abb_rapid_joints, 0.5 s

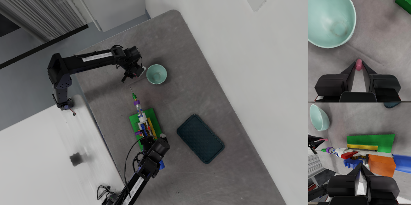R joints 24 103 88 -58 -24 37, 335 -79 134, 5 43 -90, -13 -89 -43, 0. L joints 1 120 92 -51 15 60, 439 272 37, 15 -23 -96, -88 -48 -2, 15. Camera 413 -17 936, 5 10 -99, 88 -47 0
T_ROB_R: MoveAbsJ [24.4,103.4,88.3,-57.8,-23.8,36.6], vmax, fine, tool0;
T_ROB_R: g_MoveTo 0.0;
T_ROB_L: MoveAbsJ [0.7,120.0,92.0,-51.1,14.7,60.3], vmax, fine, tool0;
T_ROB_L: g_MoveTo 15.5;

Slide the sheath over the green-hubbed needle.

T_ROB_R: MoveAbsJ [23.0,101.7,88.8,-59.6,-25.0,34.4], vmax, fine, tool0;
T_ROB_L: MoveAbsJ [0.8,120.3,91.9,-51.3,14.9,60.3], vmax, fine, tool0;
T_ROB_L: g_MoveTo 0.0;
